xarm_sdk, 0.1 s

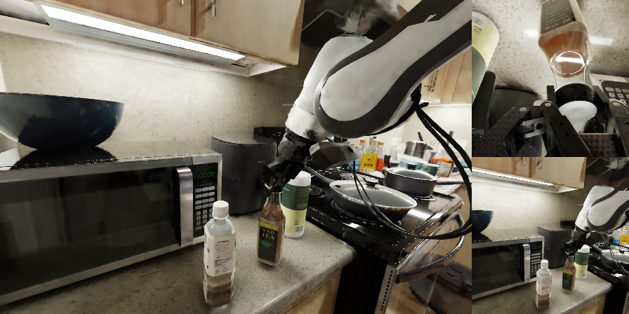R 613 110 205, 39 6 -92, -18 98 -1, 41. Camera 261 423 386, 85 -48 -21, -48 -88 5
arm.set_servo_cartesian([612.7, 109.7, 204.8, -179.4, 23.1, -169.3])
arm.set_gripper_position(390)

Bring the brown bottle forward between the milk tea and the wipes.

arm.set_servo_cartesian([607.7, 111.2, 200.8, -179.9, 24.8, -169.6])
arm.set_gripper_position(9)
